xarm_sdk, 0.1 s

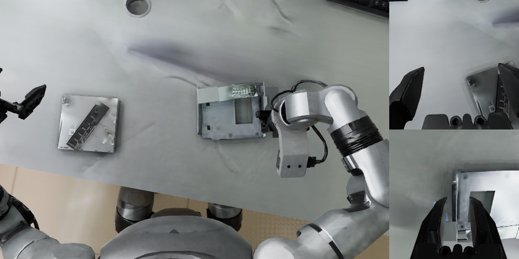R 232 -208 81, -6 1 -100, -2 100 1, 25. L 310 278 157, 73 -32 -60, -36 -93 6, 84. Camera 151 3 718, 12 -8 -99, -1 -100 7
right.set_servo_cartesian([232.5, -207.9, 81.4, 179.4, -3.5, -178.7])
right.set_gripper_position(252)
left.set_servo_cartesian([310.4, 277.8, 157.5, 174.5, -53.1, -17.0])
left.set_gripper_position(850)

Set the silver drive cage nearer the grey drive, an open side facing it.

right.set_servo_cartesian([226.3, -211.1, 61.3, 179.8, -2.6, -178.7])
right.set_gripper_position(244)
